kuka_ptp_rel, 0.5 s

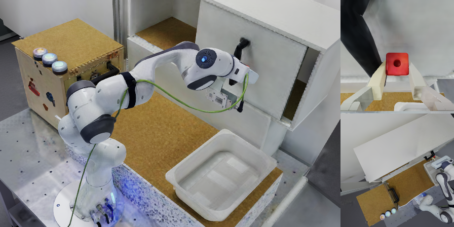R joints 21 -30 -44 -118 7 148 12, 536 -287 600, 85 1 -53, 0 -100 -1, 34. Camera -610 -876 1437, 58 48 -66, 68 -73 6

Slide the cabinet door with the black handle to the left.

PTP_REL {A1 -9.05, A2 -3.47, A3 20.63, A4 -8.97, A5 -6.21, A6 3.87, A7 18.37}
GRIP(0.0)
